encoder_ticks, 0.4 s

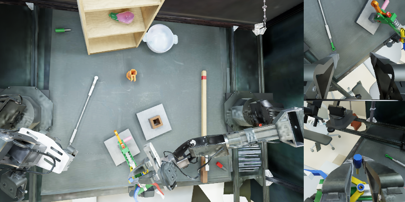R joints 16 15 16 -32 -19 27, -208 95 198, -44 86 -27, 89 46 1, 12. L joints -33 -48 42 2 71 86, -97 288 225, -19 -37 -91, -45 -79 41, 55. Camera -4 200 850, 6 -26 -96, -1 -97 26
2227,2217,2230,1684,1830,2357,12,1673,1505,2521,2075,2861,3021,55

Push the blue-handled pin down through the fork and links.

2219,2226,2242,1703,1813,2339,0,1673,1505,2521,2075,2861,3021,56
